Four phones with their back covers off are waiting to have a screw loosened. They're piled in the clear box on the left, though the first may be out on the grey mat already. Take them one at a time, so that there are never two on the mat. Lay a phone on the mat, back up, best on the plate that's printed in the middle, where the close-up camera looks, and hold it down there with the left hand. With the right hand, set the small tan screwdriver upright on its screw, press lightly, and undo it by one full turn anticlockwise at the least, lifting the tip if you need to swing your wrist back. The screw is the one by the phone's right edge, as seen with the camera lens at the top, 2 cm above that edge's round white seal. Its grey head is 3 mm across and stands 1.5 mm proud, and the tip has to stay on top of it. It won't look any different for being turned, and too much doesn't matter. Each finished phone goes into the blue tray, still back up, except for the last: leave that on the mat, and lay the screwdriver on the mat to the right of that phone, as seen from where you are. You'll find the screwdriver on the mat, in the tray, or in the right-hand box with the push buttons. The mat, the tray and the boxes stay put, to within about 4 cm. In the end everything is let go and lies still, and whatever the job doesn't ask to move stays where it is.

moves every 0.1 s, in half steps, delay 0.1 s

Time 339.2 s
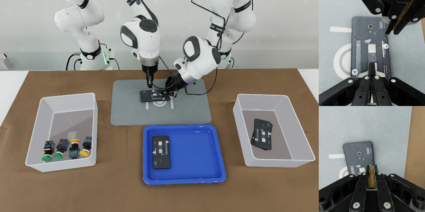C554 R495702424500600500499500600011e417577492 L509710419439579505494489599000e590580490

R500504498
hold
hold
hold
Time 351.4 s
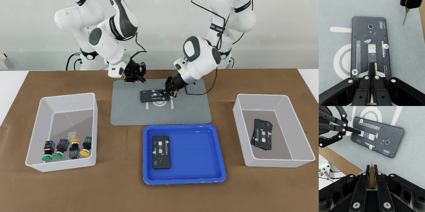C554 R485698431551585512418553477011e406574507 L509710419439579505494489599000e590580490

R473494512504536500490
R481496507500522502490
R486498503498512502490
R488500501498508502490
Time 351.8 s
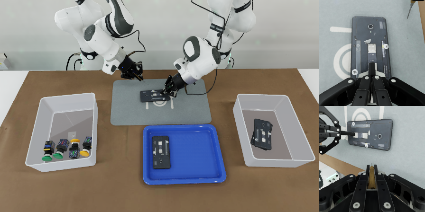C554 R484697432554584508417554490011e404575512 L509710419439579505494489599000e590580490

R488500501496506504490
R486500501496506504490
R488500501496504504490
R492498503
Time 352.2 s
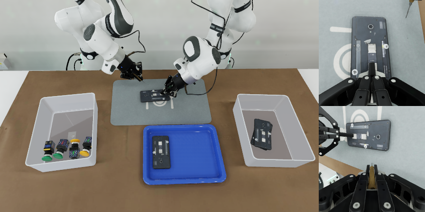C554 R483697432553584507416554492011e403575512 L509710419439579505494489599000e590580490

R496496504
R498498502
hold
hold
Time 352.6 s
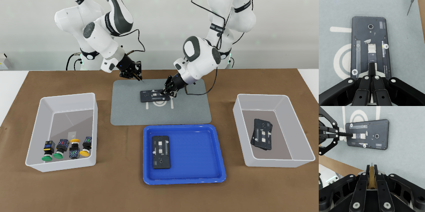C554 R482696433553585505416553491011e403575514 L509710419439579505494489599000e590580490

hold
hold
hold
hold
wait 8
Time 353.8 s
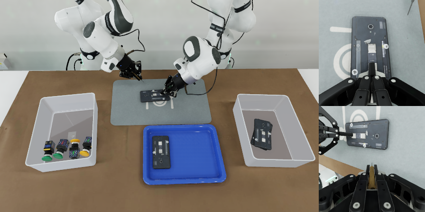C554 R482697433553585505416553491011e403575514 L509710419439579505494489599000e590580490

hold
hold
hold
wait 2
R502498498
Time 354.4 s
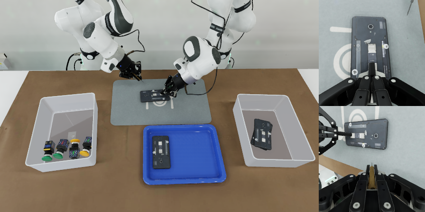C554 R482697433552585506415552491011e403575514 L509710419439579505494489599000e590580490

R502496498
R502498498
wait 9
Re500500500
R502500502502502500490e500500500
R504500502504506502490e500500498
R504500502508508503490e502500496
R508500503510510505490e504500494
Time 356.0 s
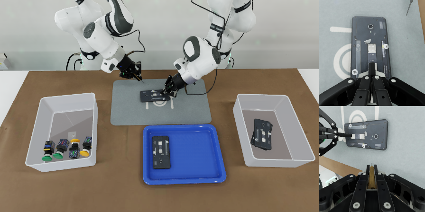C554 R482697432552585505415552493011e403575514 L509710419439579505494489599000e590580490

R510502503512512507490e505500490
R512502505515514509490e507500488
R514502507517518509490e507500486
R516502507519520509490e509500485
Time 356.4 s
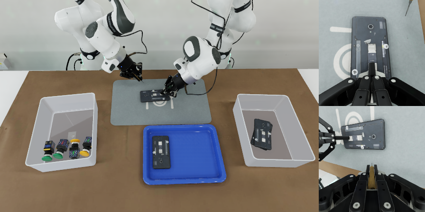C554 R483697432549587506413549502011e404575513 L509710419439579505494489599000e590580490

R518504507519522511490e509500483
R518504507521526514490e511500481
R518504507521528516490e511500481
R520504507521530516490e512500479
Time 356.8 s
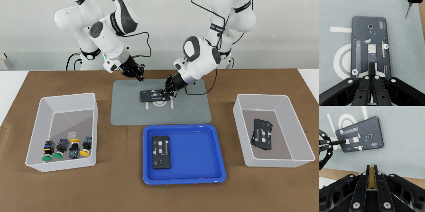C554 R484698432543590509411541520011e405575510 L509710419439579505494489599000e590580490

R520504505521532516490e512500477
R520506505521534518490e514500477
R522506506521536520490e514500475
R522506506521536520490e514500475
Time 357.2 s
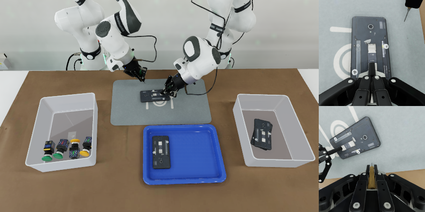C554 R486698432536593510413530540011e407575507 L509710419439579505494489599000e590580490

R522506504519538519490e514500475
R522506504517540519490e514502475
R520506501516542521490e514502475
R520504501514542521490e514502475
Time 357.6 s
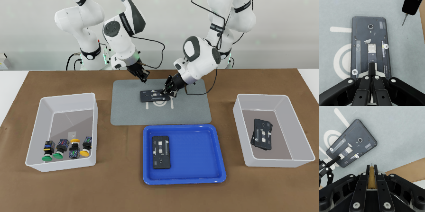C554 R488699431528595511422516560011e409575504 L509710419439579505494489599000e590580490

R520504501512542521490e514502475
R520504499510542521490e514502475
R520504499508542521490e514504475
R520504499506542521490e514504477
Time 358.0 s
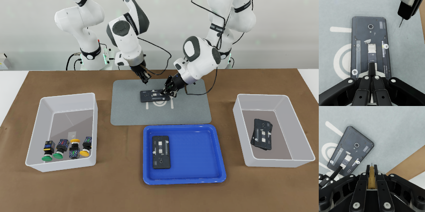C554 R489700430520598510436505577011e411575501 L509710419439579505494489599000e590580490

R522504500505542518490e514504477
R520504499505542518490e514504479
R520502497503542516490e514504479
R518502497501540516490e514504479
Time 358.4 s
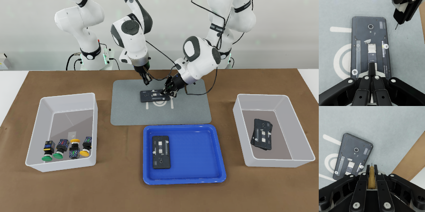C554 R491701428512599508456498590011e413576497 L509710419439579505494489599000e590580490

R518502495501538514490e513504481
R518502497499536514490e513504481
R518500497499534512490e511504483
R514500495497532512490e511504485
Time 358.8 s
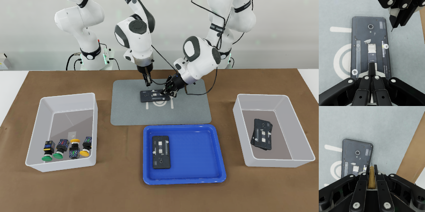C554 R492701426506600505475497597011e414576495 L509710419439579505494489599000e590580490

R514500495497530510490e509504487
R514500499497526510490e509504489
R514500501497522508490e509504489
R514498503497520508490e507502490
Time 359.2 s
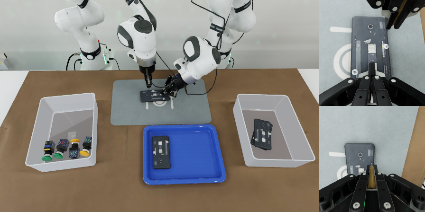C554 R493701424502600502491498600011e416577493 L509710419439579505494489599000e590580490

R512498503498516506490e506502494
R512498505498512504490e504502496
R510498507500506504490e504502498
R507498509e502500500
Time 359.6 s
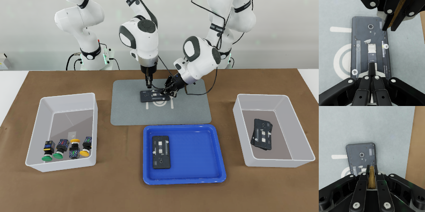C554 R494701423500600501498499600011e416577492 L509710419439579505494489599000e590580490

R507498511
R507498511
R507500511
R505500510
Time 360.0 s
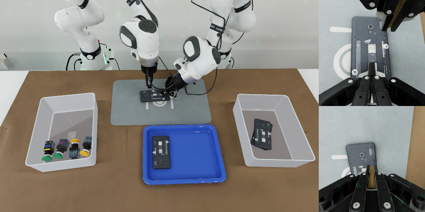C554 R494701423500600501499499600011e416577491 L509710419439579505494489599000e590580490

R506500506
R502500504
hold
hold
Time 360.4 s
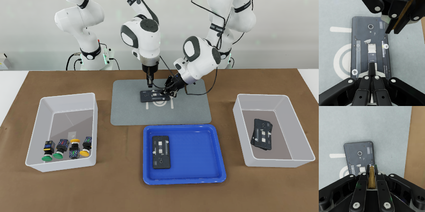C554 R495701424499600501498499600011e417577491 L509710419439579505494489599000e590580490

hold
R498502498
R498504498
R498506498
R500506498
R500506498
R500506498
R500504498
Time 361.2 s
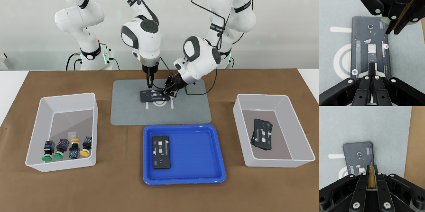C554 R495702425498600501498499600011e417577491 L509710419439579505494489599000e590580490

R500504498
R500502496
hold
hold
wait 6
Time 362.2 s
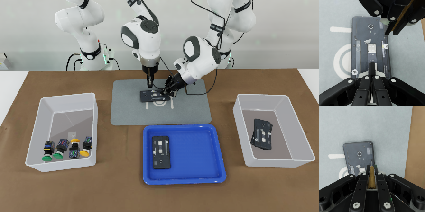C554 R495702424499600501498499600011e417577491 L509710419439579505494489599000e590580490

R498504500
R498504502
R498504502
hold
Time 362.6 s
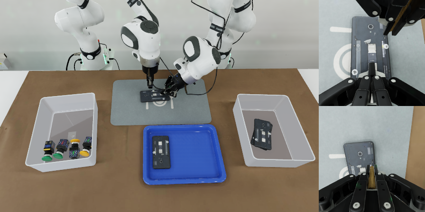C554 R495703424499600501498499600011e417577490 L509710419439579505494489599000e590580490

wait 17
R500500502
hold
hold
hold
hold
hold
R500502502
hold
hold
hold
hold
L500506500
L500508500
R498504502 L500508500
R498504504 L500508500
R496504504 L500508500
R496504504 L500508500
